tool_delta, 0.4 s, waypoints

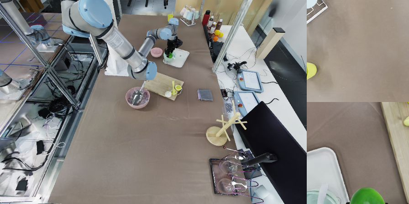R 159 839 1124, -1 100 -2, -68 -2 -73, 51. L 163 738 1928, 11 99 3, -25 6 -97, 88. Camera 1009, 1 82 57, 100 -1 0

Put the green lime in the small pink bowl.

R333431552501500454460
